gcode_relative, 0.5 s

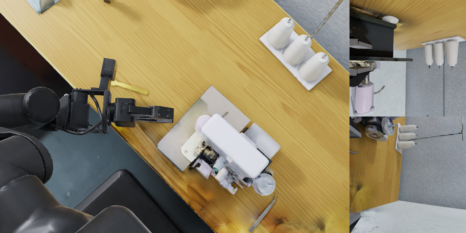R 252 -226 169, 95 15 -28, 16 -99 2, 107. L 295 189 102, 71 -70 -3, 2 -3 100, 31. Camera 165 18 1053, 15 16 -98, 74 -67 0

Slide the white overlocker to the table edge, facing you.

T2 G91 G1 X-1.0 Y-10.3 Z-2.9 A-1.4 B-0.8 C-1.8 S32.0
